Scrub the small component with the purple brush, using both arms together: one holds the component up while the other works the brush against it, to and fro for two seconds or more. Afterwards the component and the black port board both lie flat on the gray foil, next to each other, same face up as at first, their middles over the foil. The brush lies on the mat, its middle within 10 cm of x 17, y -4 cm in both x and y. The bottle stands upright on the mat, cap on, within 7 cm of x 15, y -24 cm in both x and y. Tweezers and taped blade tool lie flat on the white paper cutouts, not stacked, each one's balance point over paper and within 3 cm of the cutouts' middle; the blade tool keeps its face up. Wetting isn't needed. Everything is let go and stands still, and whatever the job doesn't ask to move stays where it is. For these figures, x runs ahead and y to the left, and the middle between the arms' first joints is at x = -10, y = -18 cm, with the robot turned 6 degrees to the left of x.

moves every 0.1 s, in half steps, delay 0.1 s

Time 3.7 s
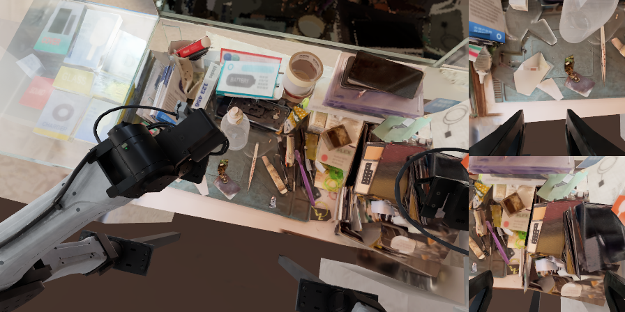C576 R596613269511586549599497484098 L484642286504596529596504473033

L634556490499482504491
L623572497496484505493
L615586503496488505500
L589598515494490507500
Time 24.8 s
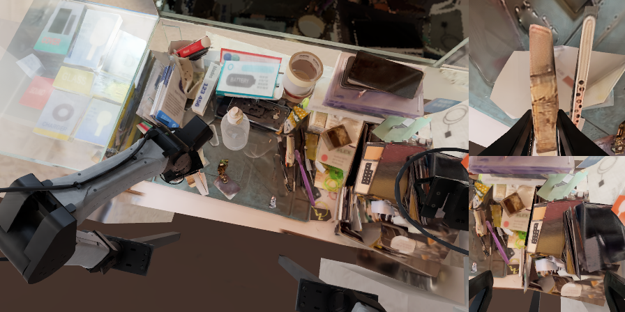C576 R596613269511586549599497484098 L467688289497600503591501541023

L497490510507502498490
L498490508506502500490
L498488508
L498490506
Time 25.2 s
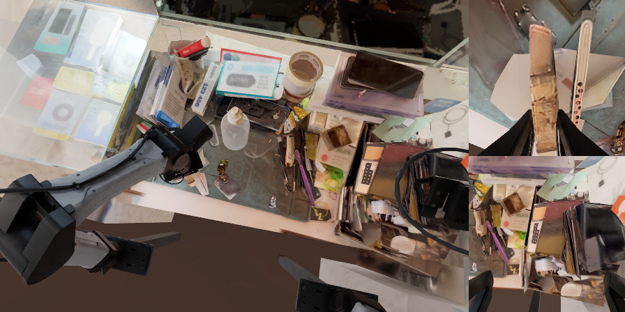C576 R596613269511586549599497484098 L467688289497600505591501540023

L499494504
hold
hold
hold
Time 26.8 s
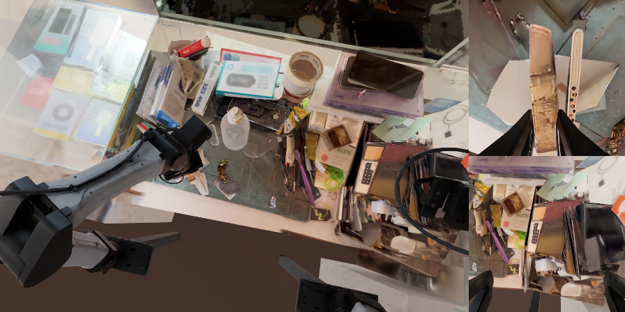C576 R596613269511586549599497484098 L467688291499600508591498540023

L497516495
L497516495
L497516495
L497512495
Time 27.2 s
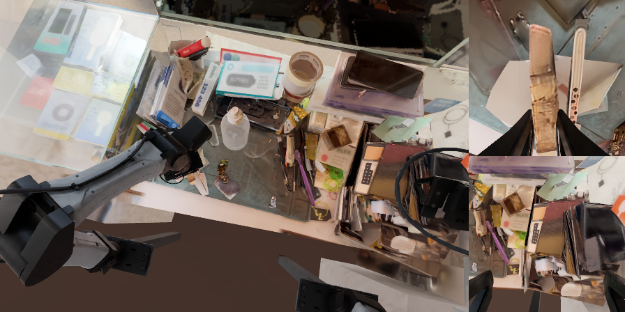C576 R596613269511586549599497484098 L467689290498600506592499540023

L499506498
hold
hold
hold
L500500500501500498514
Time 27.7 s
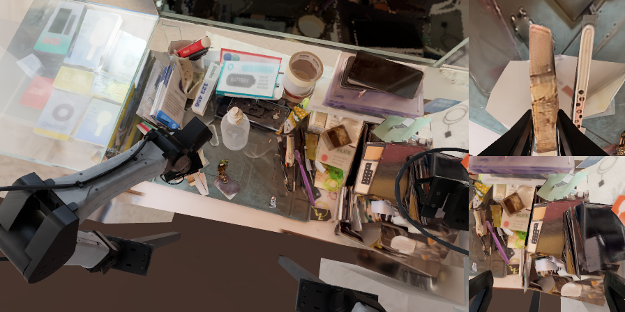C576 R596613269511586549599497484098 L467690290498600506592500540023

L500498500501500498506
hold
hold
hold
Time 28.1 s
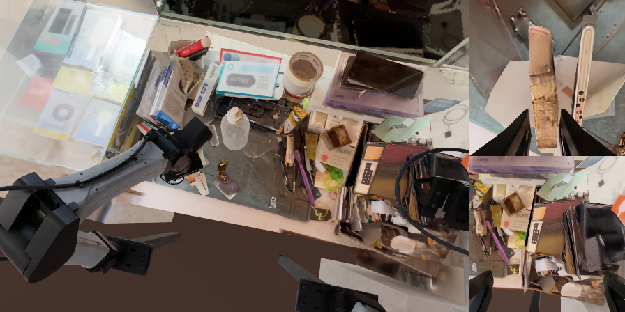C576 R596613269511586549599497484098 L467690290498600506591500540028

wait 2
L502476501
L502454501
L504440499501508498500
L508430500501514498500
L524438482499540498500
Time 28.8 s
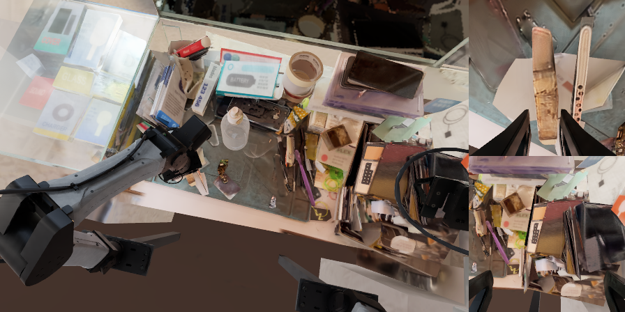C576 R596613269511586549599497484098 L467685290498600506592500538028

L536450460496564499500
L560464436496586501510
L581470425496600499510
L597474427497606497513
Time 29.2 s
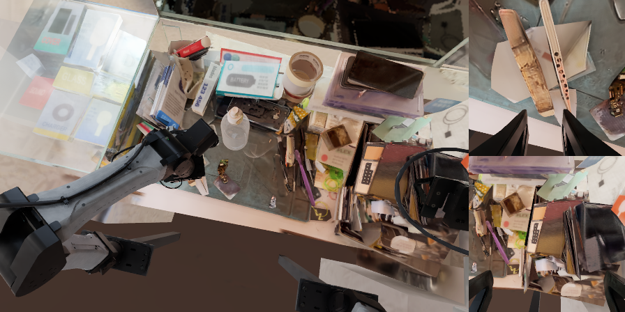C576 R596613269511586549599497484098 L474681283499600504600501503038

L605478436497606497507
L611484446496604499510
L612494450495604503507
L612500457495604505507
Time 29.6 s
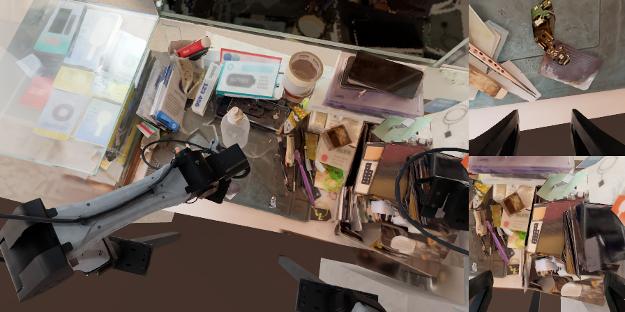C576 R596613269511586549599497484098 L491678273503600503587499451051

L613496461495606505500
L614496470495608505500
L611498473496610505500
L603502479496614507500
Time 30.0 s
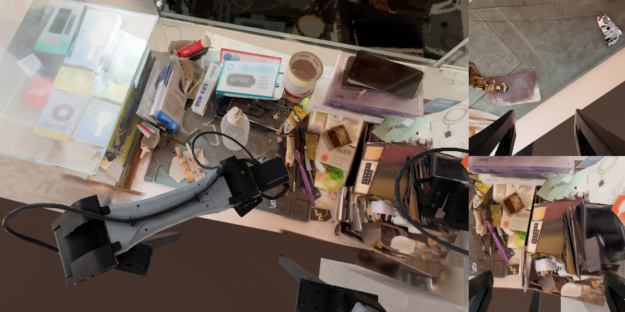C576 R596613269511586549599497484098 L511678270503600502551500414054

L597508481495616509500
L583518486495616511500
L568530486497616512500
L536536483497596512500
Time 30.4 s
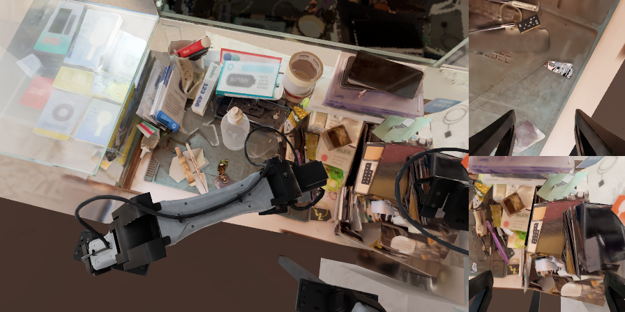C576 R596613269511586549599497484098 L526679270502600501505501400054

L515536483495578509500
L502522484496550507500
L505512489497530503500
L507510490497516503500
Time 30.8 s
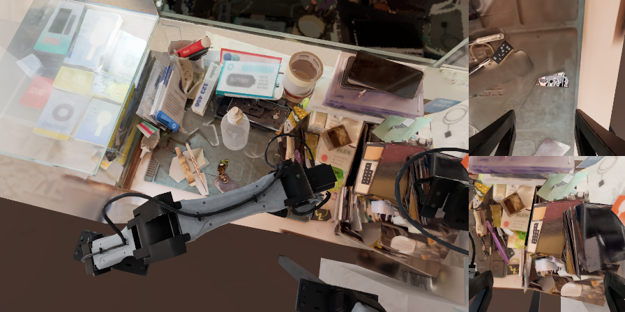C576 R596613269511586549599497484098 L528683269498600500469500405054

L507508490498508501500
L507508490
L505508489
L505508491
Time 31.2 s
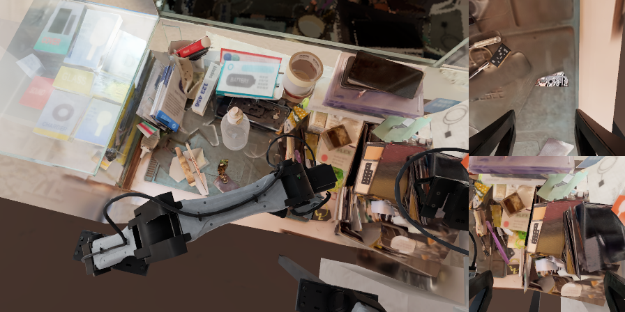C576 R596613269511586549599497484098 L529683269498600500466500406054

L504506493
L504502495
hold
hold
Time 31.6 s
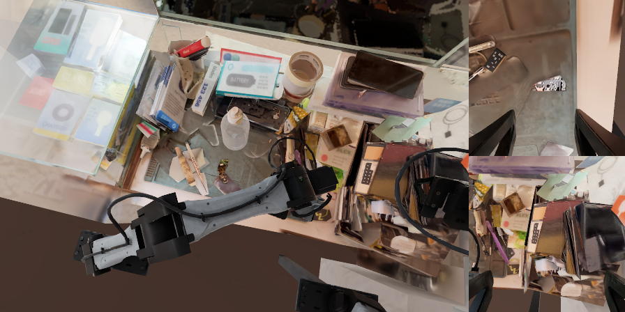C576 R596613269511586549599497484098 L529684268498600500465499406054

hold
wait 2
L501512498
L502524494500502500500
L502542494
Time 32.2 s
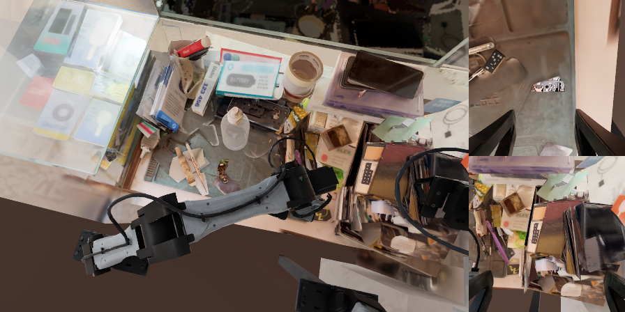C576 R596613269511586549599497484098 L529685268498600499465499406054

L500556494
L501552496
L502542501
L506530502
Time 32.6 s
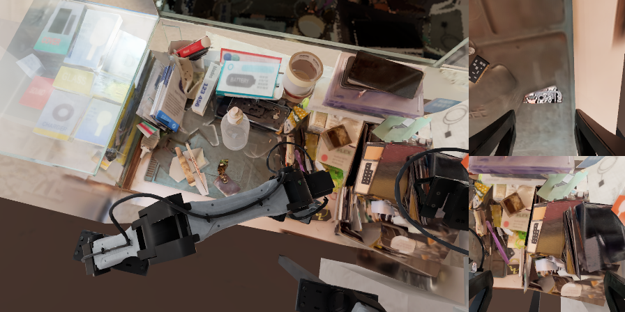C576 R596613269511586549599497484098 L529691267497600499464498407054

L503524503
L501522502
L498522501
L496520499
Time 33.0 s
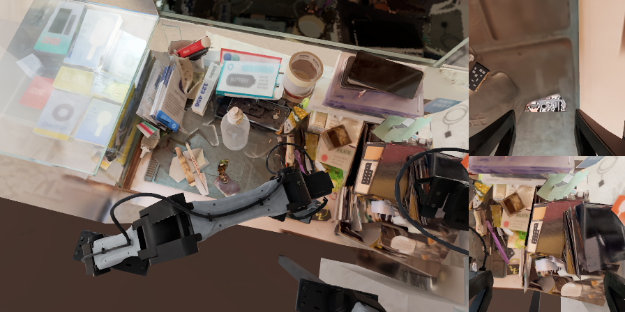C576 R596613269511586549599497484098 L530692267498600499464499407054

L496518499
L496518501
L496516499
L494516498
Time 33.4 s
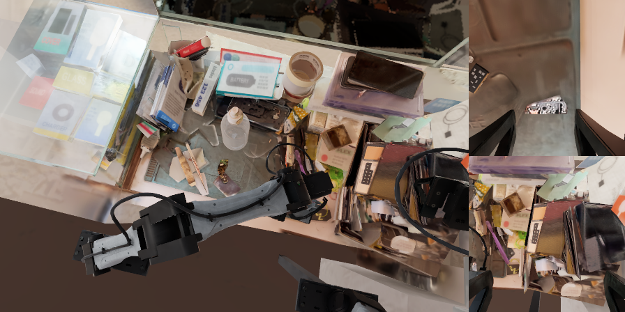C576 R596613269511586549599497484098 L530693267498600499464499407054

L496514499
L498508501
hold
hold
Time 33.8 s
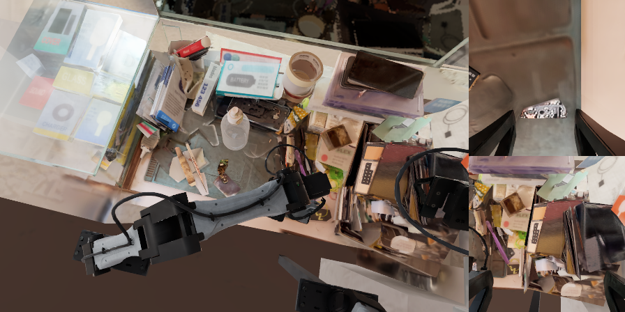C576 R596613269511586549599497484098 L529694267497600499464498407054

hold
L500502500500500500479
L502500501500500500479
L498500499500500500488
L498500501500500500493
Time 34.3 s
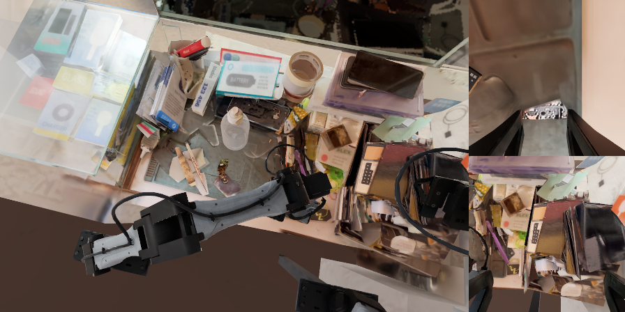C576 R596613269511586549599497484098 L529694267498600499464499407041

L498502501500500500493
L498502499500500500493
L498496499
L498492499
L498470499
L498448499
L496434501500492500490
L495426503501484498490
L475432508500464500490
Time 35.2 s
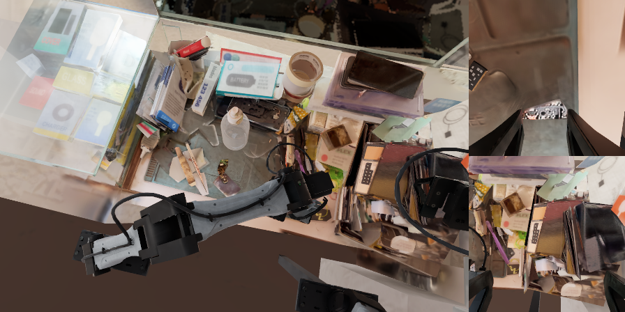C576 R596613269511586549599497484098 L529691267497600499466498406041

L456434510500448500490
L429436517501428496490
L407436528504410495490
L400440538507398490490
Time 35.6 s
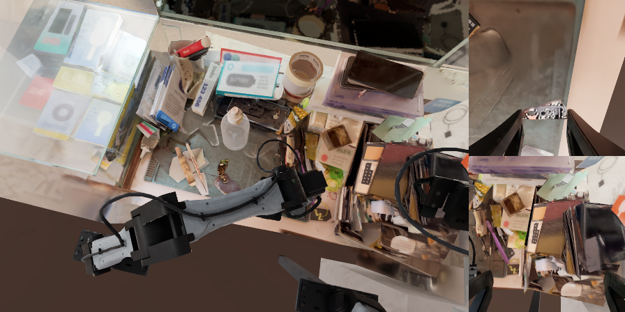C576 R596613269511586549599497484098 L517689267491600496493495400041

L407448544510394486490
L413456542510398486490
L420462540510402486490
L434476536510414488490
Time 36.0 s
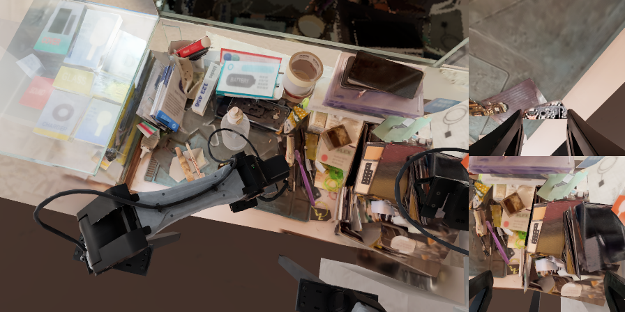C576 R596613269511586549599497484098 L500686272493600495542499409041

L443490532510424488490
L463502527510446488490
L477508523509466490490
L497500520510482488490
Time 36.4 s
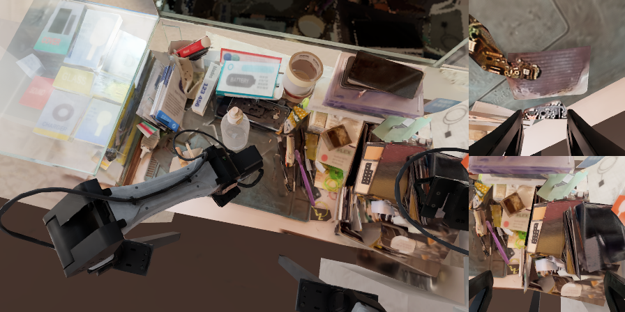C576 R596613269511586549599497484098 L489690274494600494567500426041

L507492519510490488490
L512482518510494488490
L510478515509494490490
L506476514507494491490
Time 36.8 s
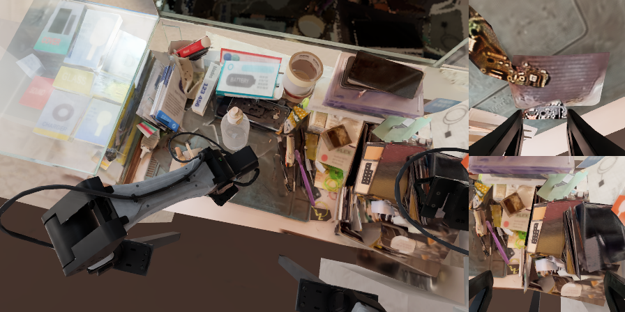C576 R596613269511586549599497484098 L490692275496600496569500427041

L503476511506496493490
L501474511506496493490
L501474511505496495490
L502476509505496495490
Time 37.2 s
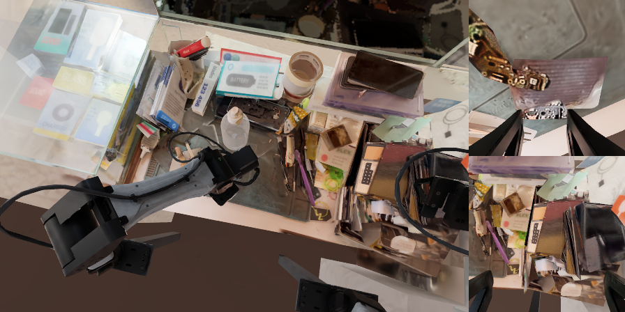C576 R596613269511586549599497484098 L490692275497600496569499428041

L502482507
L501490504
L499496502
hold
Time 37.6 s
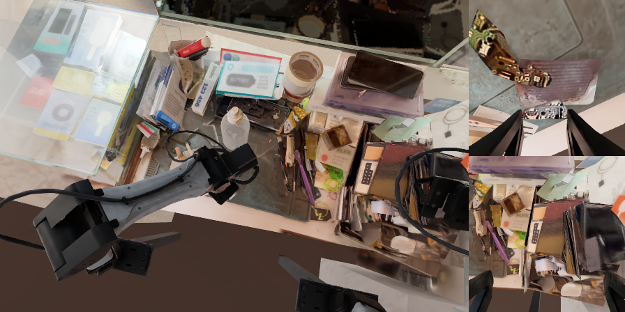C576 R596613269511586549599497484098 L491690276500600498570499429041

hold
hold
hold
hold
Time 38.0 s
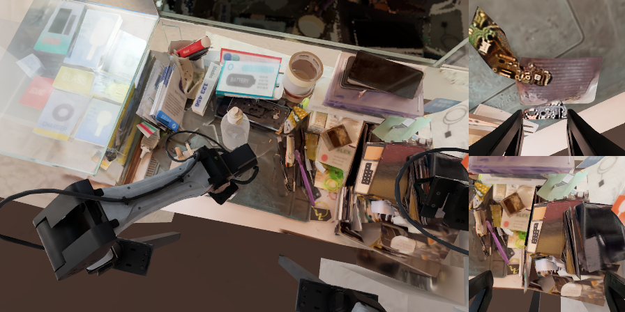C576 R596613269511586549599497484098 L490690276499600498571499429041

L503498503
L501500502
L501502502
L499508502
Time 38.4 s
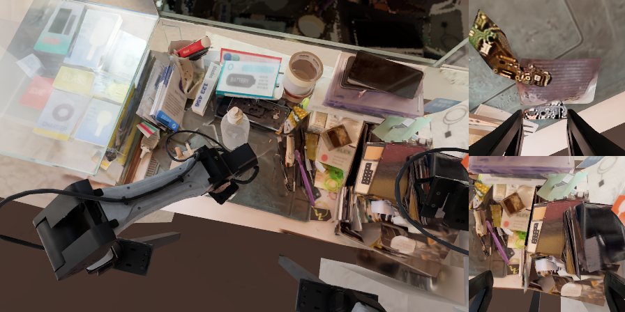C576 R596613269511586549599497484098 L491689276500600498571499429041

L499514502
L499518502
L499520502
L498522499
L496524499
L493524496
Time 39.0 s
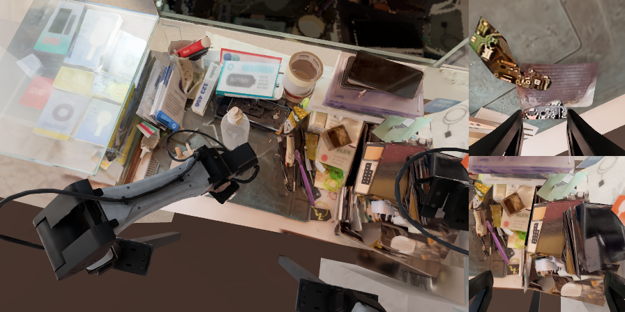C576 R596613269511586549599497484098 L492689277501600499571498429041

L491524495
L491524495
L491522495
L491522495
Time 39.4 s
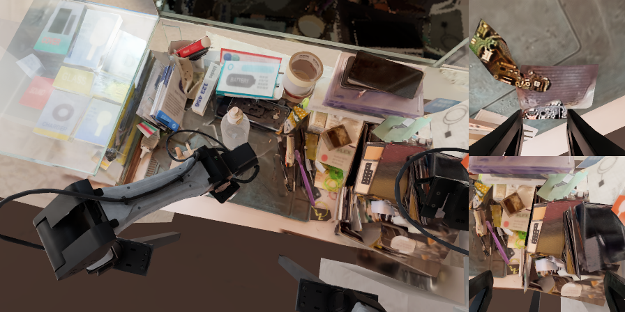C576 R596613269511586549599497484098 L492690277502600499571498429041

L491520495
L494516498
L496512499
L498506499
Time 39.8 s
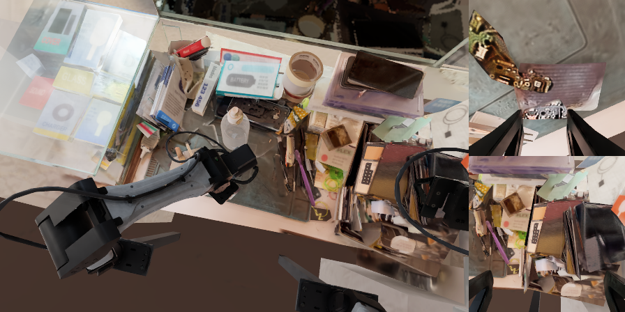C576 R596613269511586549599497484098 L491692276500600498571499429041

hold
hold
hold
L500500500500500500514
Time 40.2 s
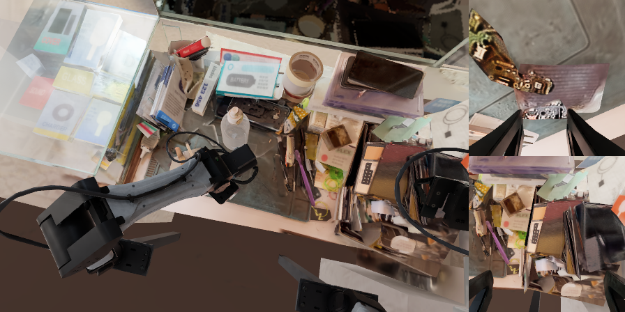C576 R596613269511586549599497484098 L491692276500600498571499429041

L500500500500500500507
hold
hold
hold
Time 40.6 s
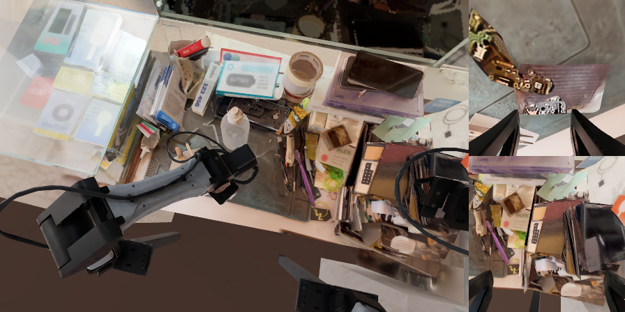C576 R596613269511586549599497484098 L491692276500600498571499429047

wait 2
L500478500
L500456500
L504440499500502500500
L514426502503504497500
L544436500506510493500
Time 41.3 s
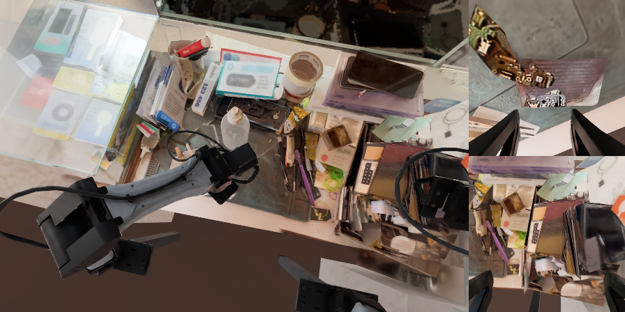C576 R596613269511586549599497484098 L491689277498600497571499429047

L570450495507516491500
L614462492510522488495
L644478490510526488495
L652490493507528490495
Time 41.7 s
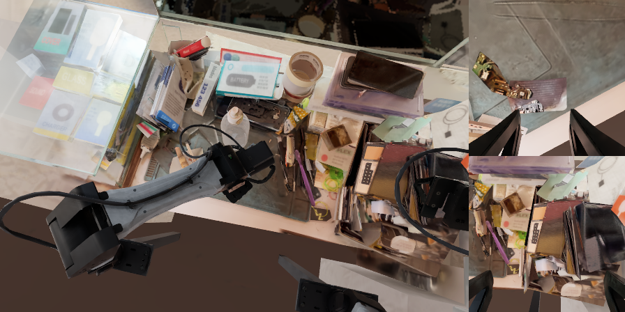C576 R596613269511586549599497484098 L507683277505600502564499423043

L646488497507526491500
L629484499507524491500
L615482497506522493500
L591496492505520495500
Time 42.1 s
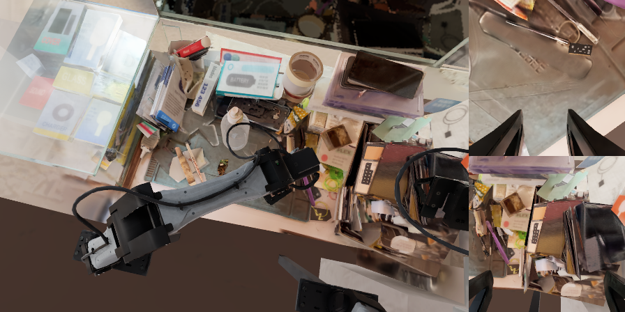C576 R596613269511586549599497484098 L531682278512599505554498416040

L578508489503518497500
L547522488502514501500
L530526490502512501500
L513516491500508500500
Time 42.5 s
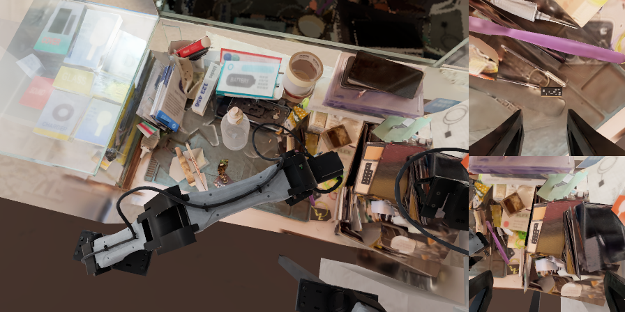C576 R596613269511586549599497484098 L541685278514599506548498413040

L512502495501506498500
L510496494
L510496494
L510496494
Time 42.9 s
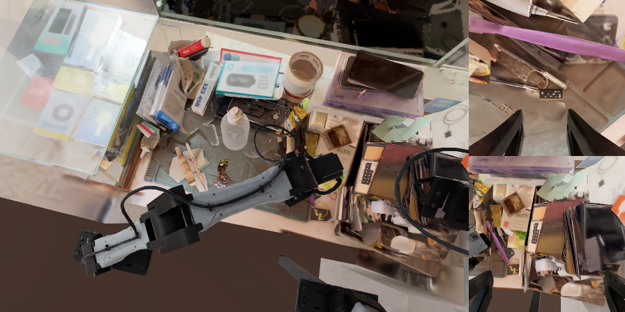C576 R596613269511586549599497484098 L541687278513599506547499412040

L510496494
L508496494
L506496493
L505496495
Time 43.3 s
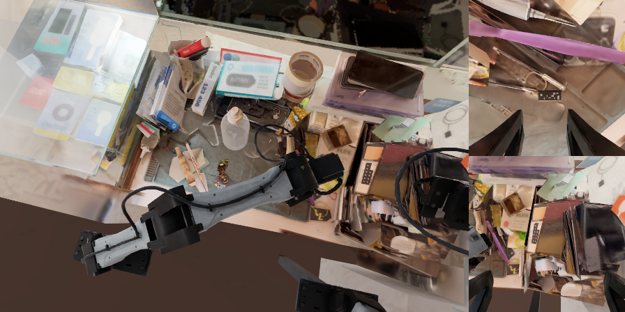C576 R596613269511586549599497484098 L541687277513599506546499411040

L503496497
hold
hold
hold
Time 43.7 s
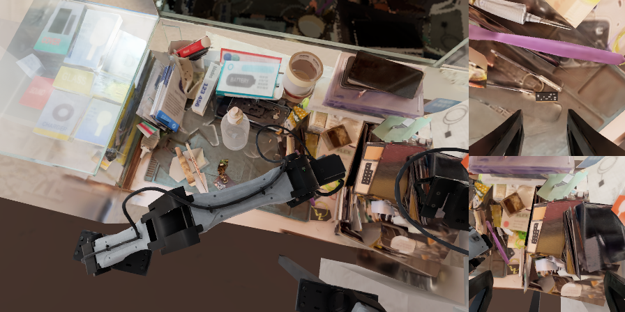C576 R596613269511586549599497484098 L542686277514599506546499411040

L499510498500496500500
L499520498
L497532495499494502500
L501538496500492500500
L504532499501492498500
L504532501501494498500
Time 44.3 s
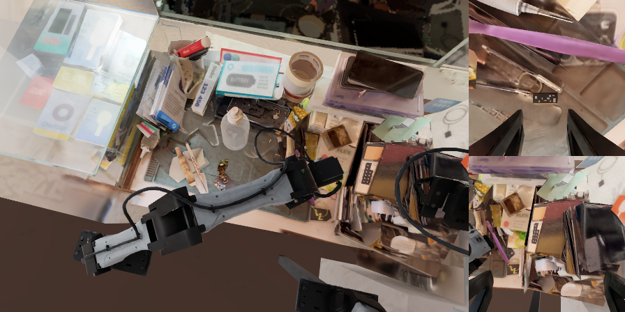C576 R596613269511586549599497484098 L542690276513599505547499412040

L501526502
L501524502
L501520502
L501518502
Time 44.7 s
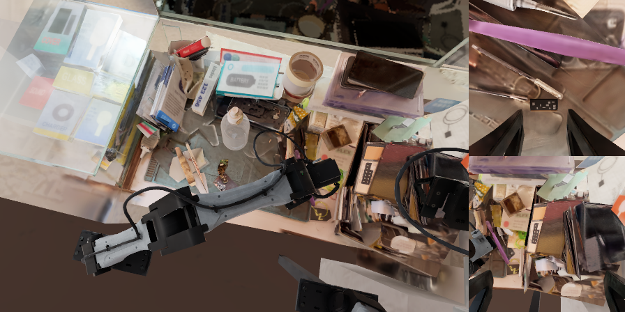C576 R596613269511586549599497484098 L542693276514599506547499412040

L499516502
L498516501
L498514501
L498512501
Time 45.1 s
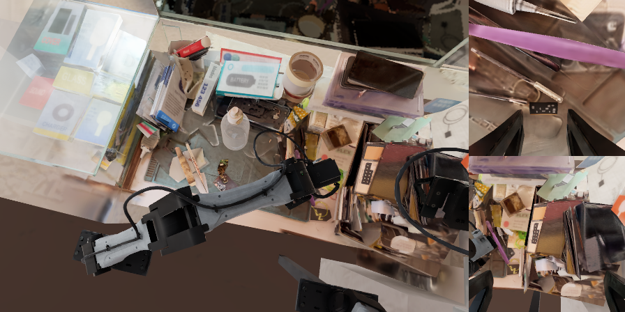C576 R596613269511586549599497484098 L542693276514599506547498412040

L496512501
L498508501
hold
hold
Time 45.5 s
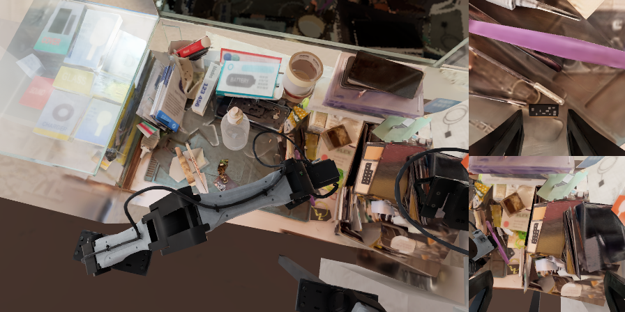C576 R596613269511586549599497484098 L542694276514599506548498413040

hold
hold
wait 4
L498502499500500500478
L498502499500500500478
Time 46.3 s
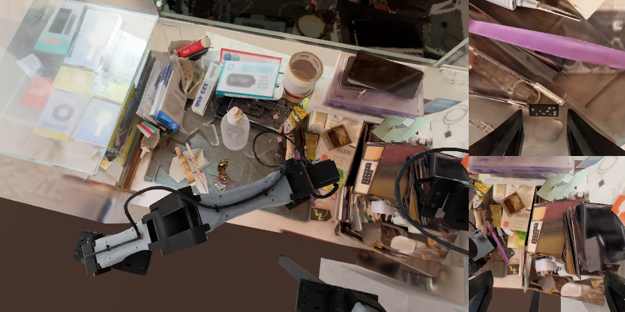C576 R596613269511586549599497484098 L542694277514599507549499413030

L499500498499500502489
L497502495498500501495
L497500497498500501495
L497500497498500501495
L497496495498500501505
L497490495
L497470495
L497448497
R491514502501494498500 L497436497498496501500
